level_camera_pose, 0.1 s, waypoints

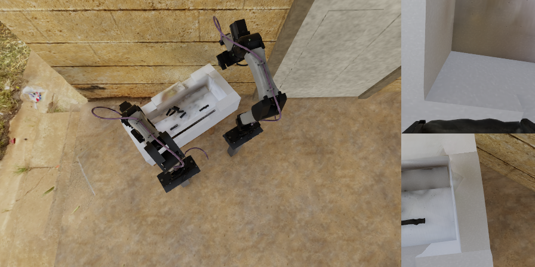R 131 836 654, -22 89 39, 87 -1 50, 87. L -268 1019 335, 1 100 -5, 73 3 68, 49. Camera 1585, 0 95 32, 100 0 0
R533709413478589539587499550087 L433755334501600495573503568049

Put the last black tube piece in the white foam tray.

R533709413479589539587499550088 L438757344500600500580500561044
